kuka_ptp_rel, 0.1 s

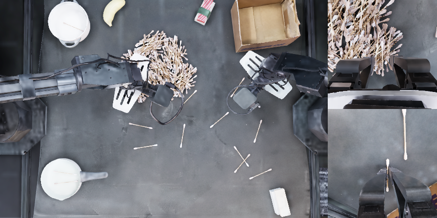R joints -30 -5 50 -1 44 -75, 123 -263 12, 0 -1 -100, 69 72 0, 1. L joints 15 14 18 0 58 35, 97 108 45, -1 1 -100, -93 37 1, 25. Camera -9 7 858, 5 1 -100, 0 -100 -1

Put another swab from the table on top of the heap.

R: GRIP(0.0)
L: PTP_REL {A1 -0.27, A2 -0.29, A3 -0.10, A4 -0.01, A5 0.42, A6 -0.26}
L: GRIP(28.0)
